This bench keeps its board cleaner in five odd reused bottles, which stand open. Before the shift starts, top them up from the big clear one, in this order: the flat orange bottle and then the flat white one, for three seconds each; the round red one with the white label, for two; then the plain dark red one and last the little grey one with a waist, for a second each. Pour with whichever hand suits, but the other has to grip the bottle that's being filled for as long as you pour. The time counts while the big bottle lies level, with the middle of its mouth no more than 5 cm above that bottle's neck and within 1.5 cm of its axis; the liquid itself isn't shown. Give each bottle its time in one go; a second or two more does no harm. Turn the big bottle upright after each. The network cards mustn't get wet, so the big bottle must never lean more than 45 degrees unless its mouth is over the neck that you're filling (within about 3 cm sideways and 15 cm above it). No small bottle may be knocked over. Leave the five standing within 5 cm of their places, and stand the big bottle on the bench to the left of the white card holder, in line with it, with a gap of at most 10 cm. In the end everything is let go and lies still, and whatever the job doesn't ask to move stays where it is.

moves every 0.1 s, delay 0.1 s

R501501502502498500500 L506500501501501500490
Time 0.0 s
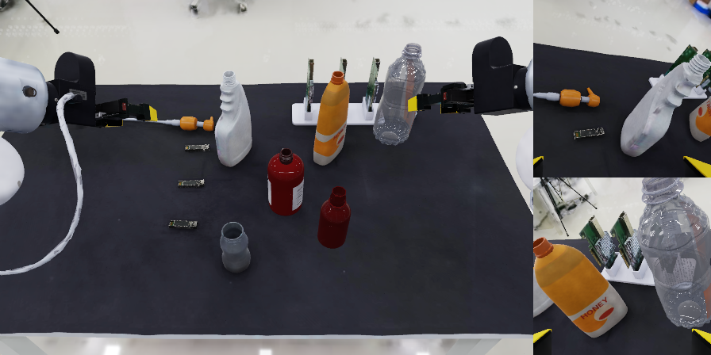C548 R572625399448563558586538536085e641533270 L441627396551565557586461468085e358546268

R503503505503497500500 L513500501502502501490
R509507512506495501500 L531500502504504502495
R512511517509491501500 L545499503505505503500
R516516520511490503500 L564500503507507503500
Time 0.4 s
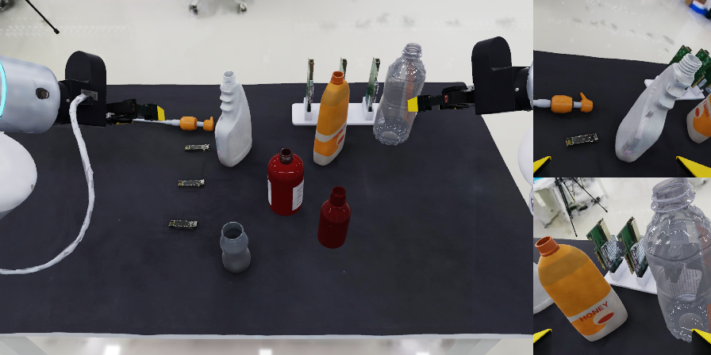C548 R573626402443559558581531549085e647540272 L449626397551564558586465463076e361547272

R515513516507495504500 L546500502505505502500
R517515517507495506500 L552503500504507503500
R514516521515490504500 L560500506507507504500
R520519528517491506500 L578498506509508504500
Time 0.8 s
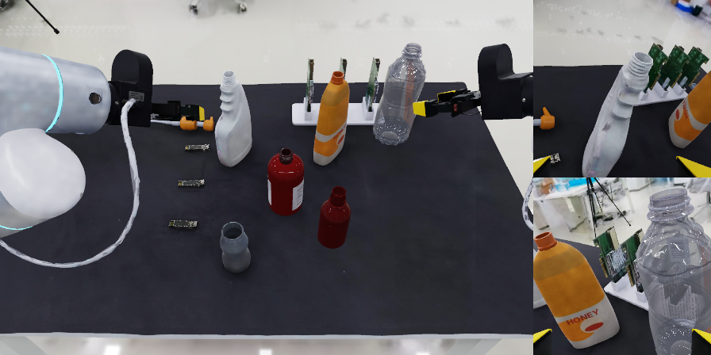C548 R576629408435549558574523564085e659555274 L466626399552561560585471455076e370548281

R522525528515493507500 L583499506509509505500
R521524528516493508500 L582501507510509507500
R516521525514494508500 L581499509511508507500
R515520524511497508500 L581501509511508508500
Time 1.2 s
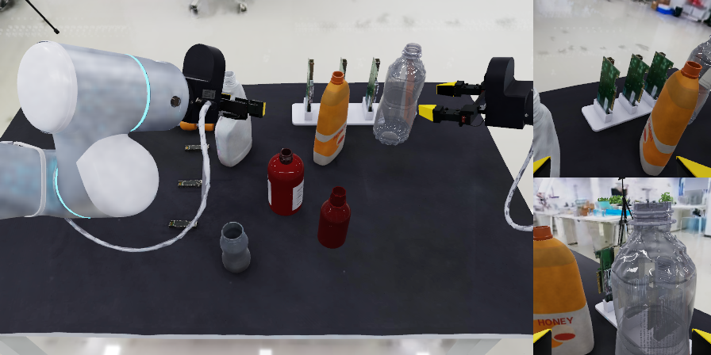C548 R582635417424531557562505579085e671583276 L494624402554556563582484444076e389548293

R509514518507498505500 L572502509510507507500
R504510512504499504500 L562502508508507506500
R500503506502500502500 L542503506505505504500
R500501503 L527503505503502502500
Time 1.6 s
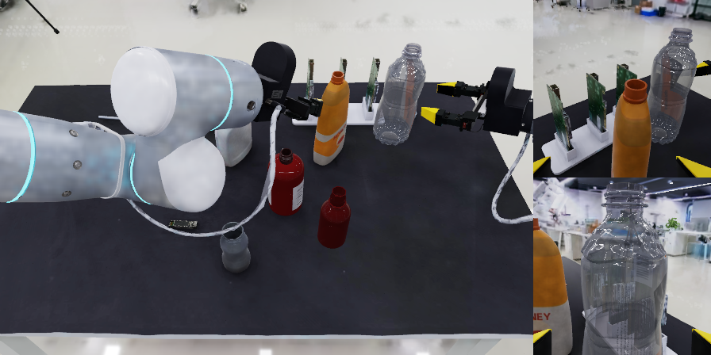C548 R585640423421522557559499581085e673600277 L518624406555552565577498436076e410549300

L513503504
L506502501
hold
hold
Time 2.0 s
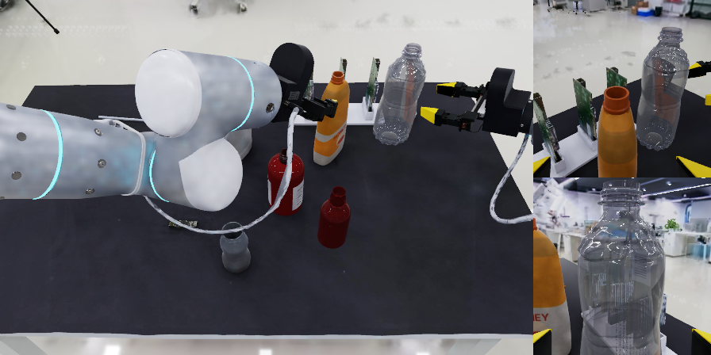C548 R585640424421521557559500581085e673601278 L523625407555552565576500435076e416551301

hold
R496501503 L503502504
R491502506 L506505507
R482505511 L515513515
R476508515 L521520522500501500500
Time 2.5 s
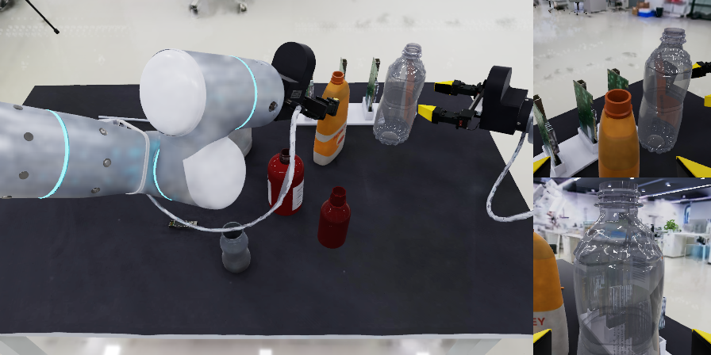C548 R583640426421521558559500580085e671602281 L525626410555551566576500436076e419554303

R471509517 L526525527
R470509518 L527527529
R473509516 L521521522
R476508513 L515515513
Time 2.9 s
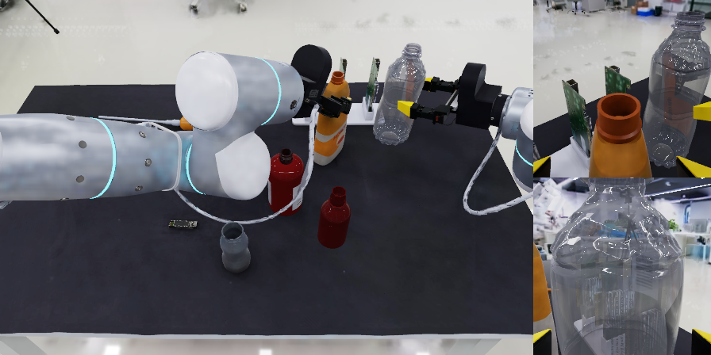C548 R574643432421521558559500581085e666604287 L533633419556551565576501435076e425564308

R483506510 L507508507
R487505507 L503504504
R493504505 L501502502500500500460
R496503503 L501502501500500500460
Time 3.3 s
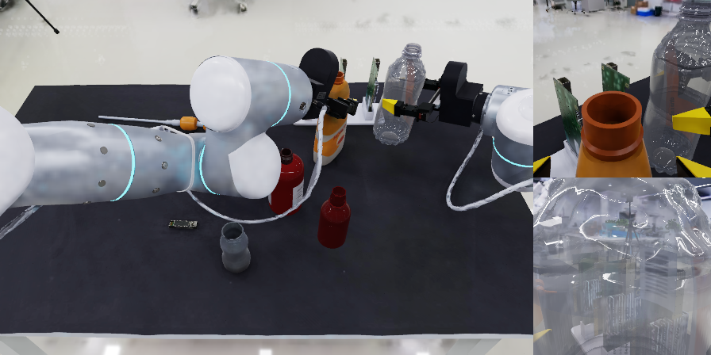C548 R568644436421521558559500581085e661606292 L536636422556551565576500435068e428568310

R498502502500500500460 L500502500500500500460
R500502501500500500460 L500501500500500500460
R500502500500500500460 L500501500500500500461
R500502500500500500460 L500501500500500500462
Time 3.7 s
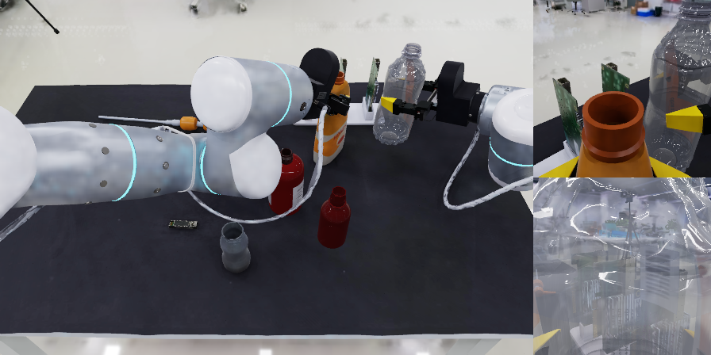C548 R567644436421521558559500581073e660606293 L537636422556551565576500435039e428569310

R500502499500500500460 L500501500500500500463
R500502499500500500460
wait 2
R500497500
R500492500
R500478500
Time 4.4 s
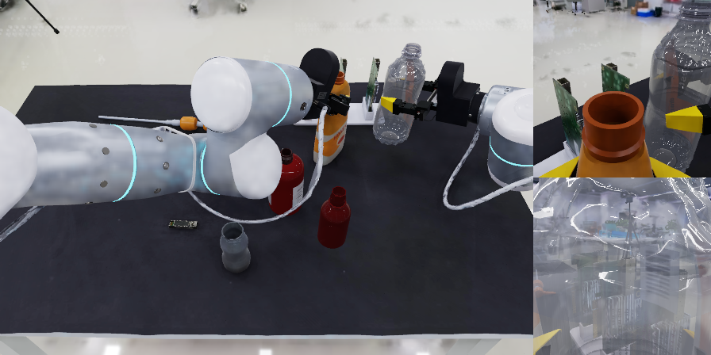C548 R567644436421521558559501581073e660605293 L537636422556551565576500435038e428569310

R500464500
R499449496502497499490
R499443490502495499490
R492438484502492499490
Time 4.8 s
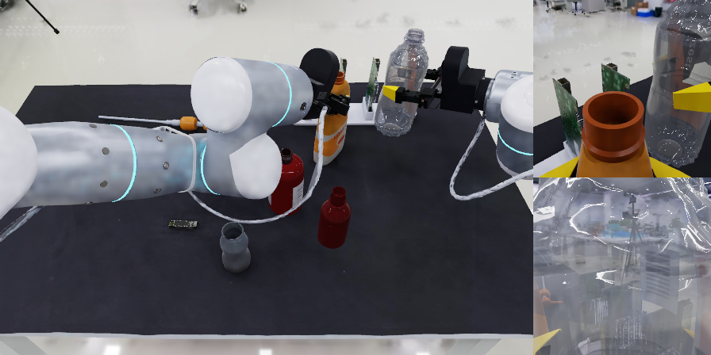C548 R566634434419522555557502582073e661599292 L537636422556551565576500435038e428569310

R484435478502488499490
R475438482502487500490
R472444489503488501490
R478458496502492501490
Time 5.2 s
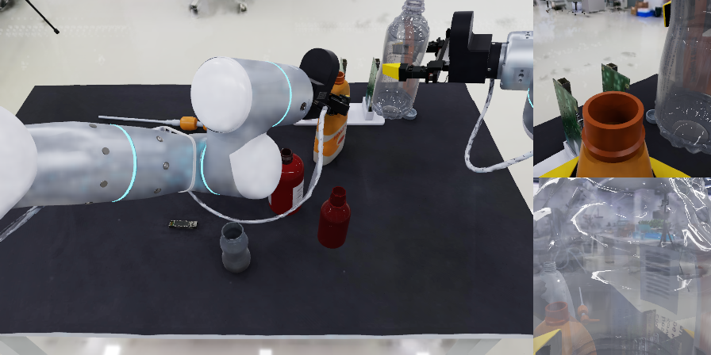C548 R558615426411523540542501591073e663591289 L537636422556551565576500435038e428569310

R485470500502495501490
R492483501
R497490502
R499494501
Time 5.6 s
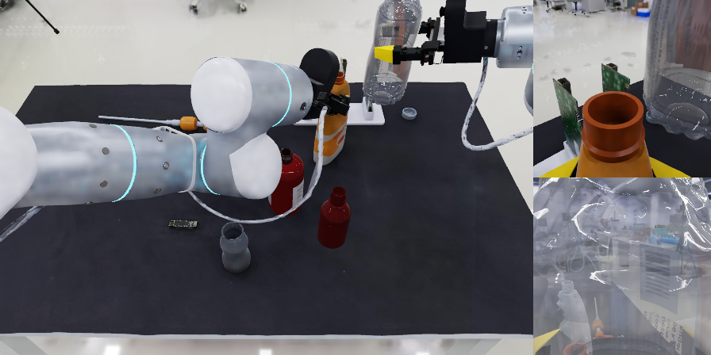C548 R553607426409522535535500593073e661589291 L537636422556551565576500435038e428569310

R499494500
R499494500
R499495500
R500497500
R501498500
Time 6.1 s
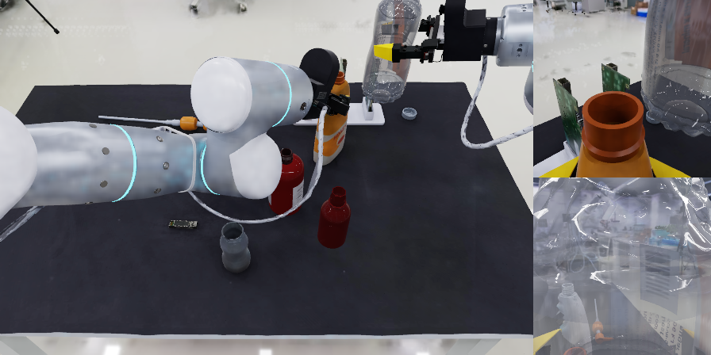C548 R553606426409521534535500594073e660589291 L537636422556551565576500435038e428569310

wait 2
R499501500500500497490
R496503500501500494490
R491507498502500487490
R488512497503500481490
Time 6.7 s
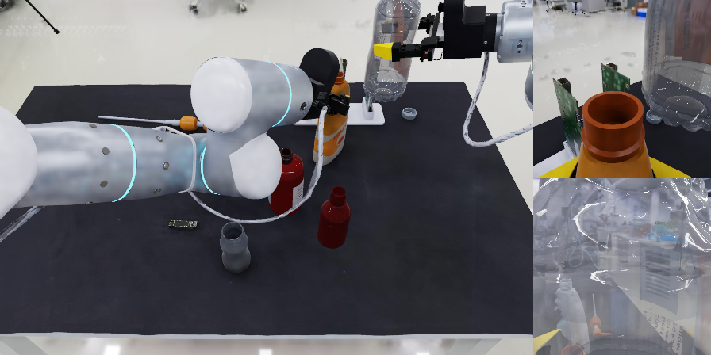C548 R552607426411529536536496593073e658583291 L537636422556551565576500435038e428569310

R488514496505499473490
R492516496506499469490
R500516498506499467490
R508518499506499467490
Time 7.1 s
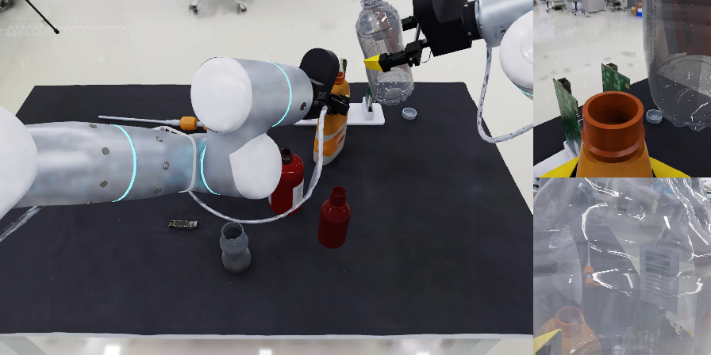C548 R550613426425555538531479593073e652571292 L537636422556551565576500435038e428569310

R516516501506499467490
R520516501505500467490
R520510502505500467490
R518506502505500467490
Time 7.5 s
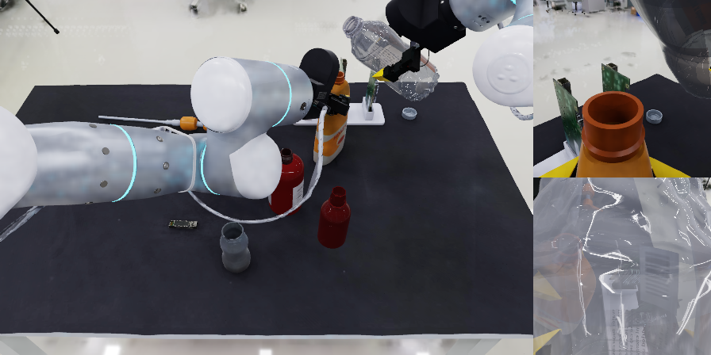C548 R556619427457580542516461590073e644557291 L537636422556551565576500435038e428569310

R514498502506500468490
R511494501506499469490
R507492501505499473490
R503492501504499477490
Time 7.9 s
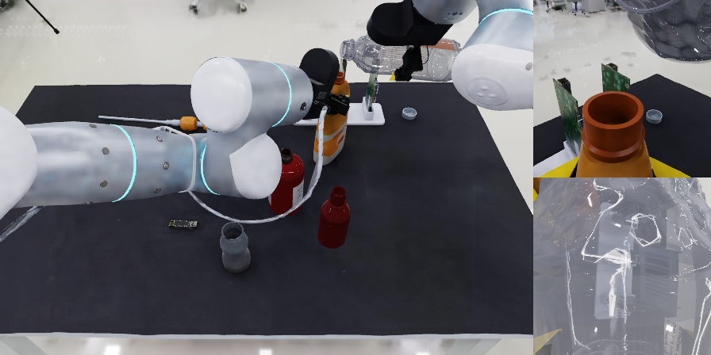C548 R563619428496587549496451587073e634547290 L537636422556551565576500435038e428569310

R500495500502499484490
R497499499501500490490
R499501500501500495490
R499503500
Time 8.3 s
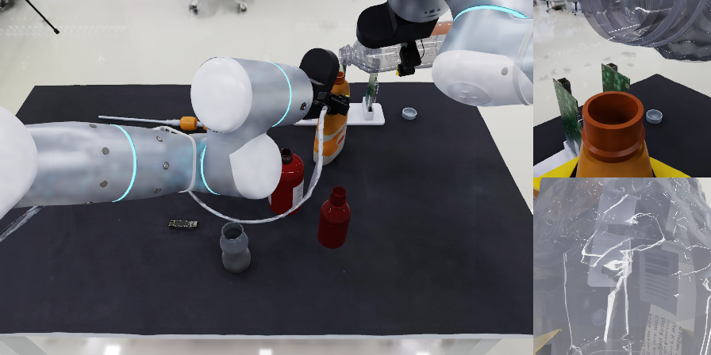C548 R564616428513585552486450585073e627543290 L537636422556551565576500435038e428569310

R500504499
R501504500
R500503500
R500502500
